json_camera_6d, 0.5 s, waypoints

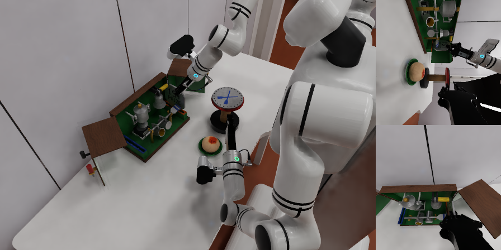R -33 -118 1046, -40 34 85, 60 -60 52, 6. L 137 -13 955, 4 -76 65, 1 -65 -76, 23. Camera 849, 0 -66 -76
{"right": {"position": [-0.033, -0.118, 1.046], "rotation": [-0.689, -0.724, -0.037, 0.603, -0.601, 0.524], "gripper": 0.006}, "left": {"position": [0.137, -0.013, 0.955], "rotation": [-0.999, -0.034, 0.022, 0.006, -0.655, -0.756], "gripper": 0.023}}

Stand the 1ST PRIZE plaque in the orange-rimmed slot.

{"right": {"position": [-0.035, -0.119, 1.048], "rotation": [-0.682, -0.731, -0.032, 0.610, -0.592, 0.527], "gripper": 0.000}, "left": {"position": [0.137, -0.013, 0.956], "rotation": [-0.999, -0.035, 0.023, 0.006, -0.654, -0.756], "gripper": 0.022}}
